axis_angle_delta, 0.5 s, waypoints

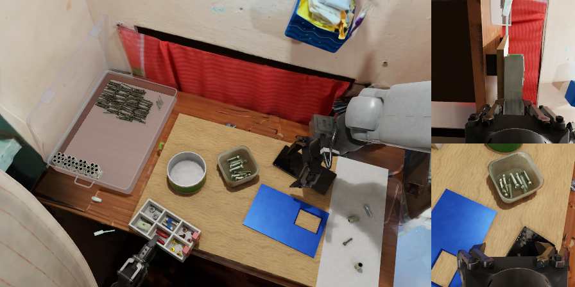R 460 -266 72, 16 29 -94, 96 -28 8, 89. L 380 101 48, 68 -74 -1, 1 0 100, 30. Camera 123 27 896, 49 -14 -86, -27 -96 0

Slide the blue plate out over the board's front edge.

right position: -3.1 2.2 -0.6; rotation: -0.10 -0.01 0.99 35.5; gripper: 8.9
left position: 0.0 0.0 0.0; rotation: -0.13 -0.95 0.30 0.1; gripper: 0.0
